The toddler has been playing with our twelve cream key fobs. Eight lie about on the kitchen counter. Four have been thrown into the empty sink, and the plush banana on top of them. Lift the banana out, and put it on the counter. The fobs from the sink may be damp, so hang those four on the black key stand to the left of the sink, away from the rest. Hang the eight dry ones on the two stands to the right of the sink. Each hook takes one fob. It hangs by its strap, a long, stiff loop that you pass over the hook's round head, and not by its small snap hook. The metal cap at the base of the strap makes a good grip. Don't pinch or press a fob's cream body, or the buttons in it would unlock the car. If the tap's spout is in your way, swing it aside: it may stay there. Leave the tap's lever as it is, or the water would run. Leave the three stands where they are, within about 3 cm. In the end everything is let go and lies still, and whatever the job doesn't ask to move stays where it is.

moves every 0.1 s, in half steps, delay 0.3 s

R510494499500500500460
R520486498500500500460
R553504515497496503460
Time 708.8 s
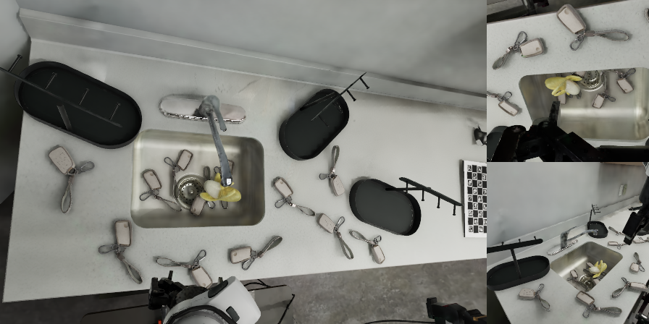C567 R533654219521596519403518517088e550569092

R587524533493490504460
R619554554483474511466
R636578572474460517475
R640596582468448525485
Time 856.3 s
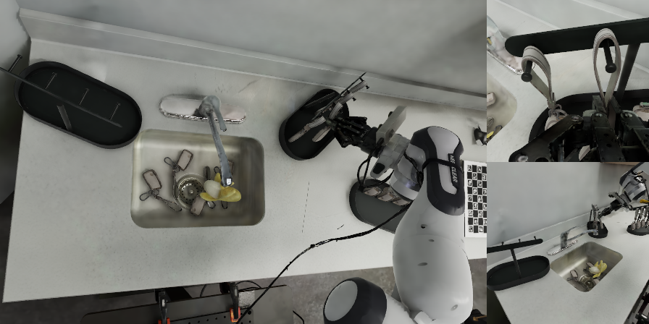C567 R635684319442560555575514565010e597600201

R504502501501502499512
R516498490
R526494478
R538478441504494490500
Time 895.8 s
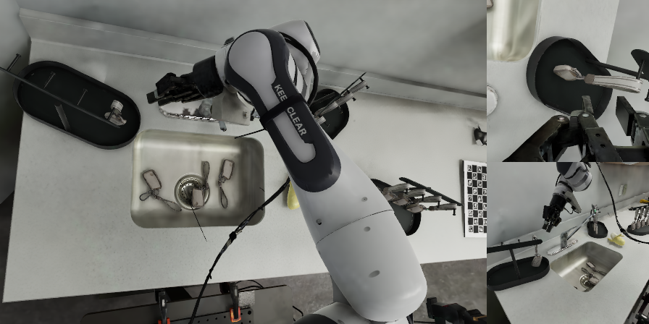C567 R511669308432572484432431478031e571587204

R566632300574424484500
R560654326572424483500
R551668351570426483500
R539680382560432484500
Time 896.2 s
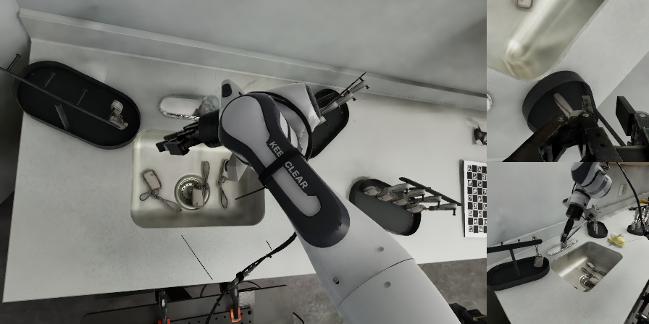C567 R519681286437577490448449432031e573572189

R526684409553436485500
R510686435536452491500
R499690453523464495500
R494676467511476497500
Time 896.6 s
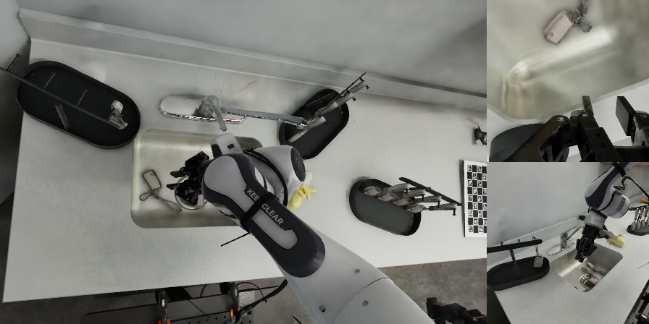C567 R527704269445584498474481405031e575570185

R488660479506484500500
R479622490504488501500
R477588497504490501500
R479552498504492501500
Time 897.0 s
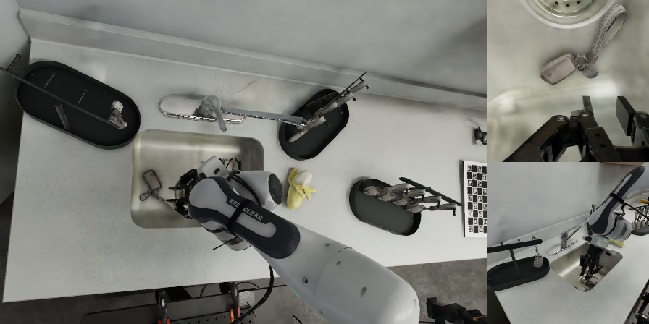C567 R530729262449586500488493401031e582581195

R482528498504492499500
R487514496504492499500
R489508491503490497500
R489508488503490497500
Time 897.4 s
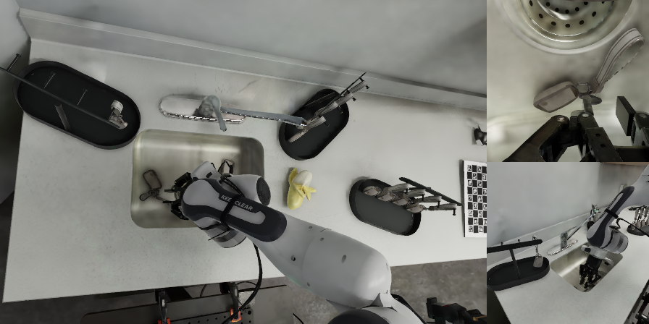C567 R528742262447585500489493401031e586592202

R488508487503490497500
R489508486501492499500
R493508487
R499506490
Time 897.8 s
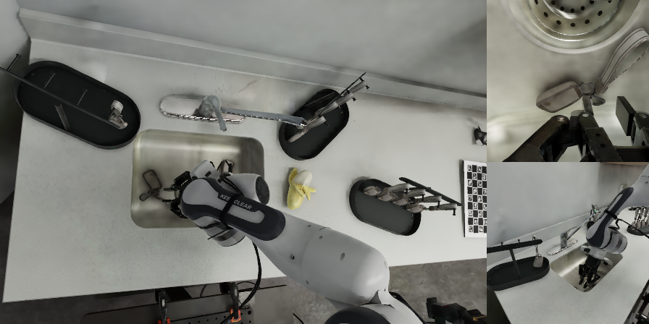C567 R528742263448585500490494401031e586593203

R502502493
R501500496
R503498497
R501496499
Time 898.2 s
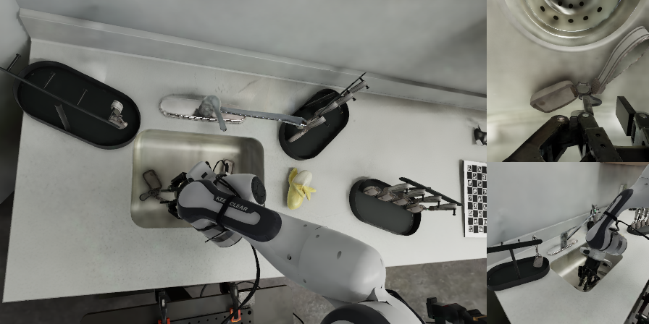C567 R527743262448585499493495400031e586593204

R501496499
R501496499
R501496499
R501496499
R501496499
R501496499
R501496499
R500496500
R500496500
R499496501
R499496501
R496506499
R496516496
R493530496
R489542497
R489546500
R487550501
R490544504
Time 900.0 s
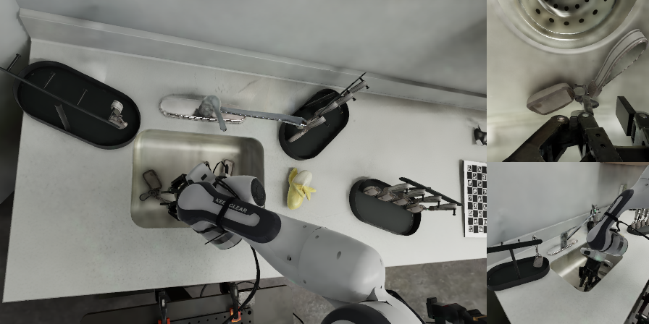C567 R527744261448586499493495400031e586594204

R491538508
R493532513
R495528515
R495526515
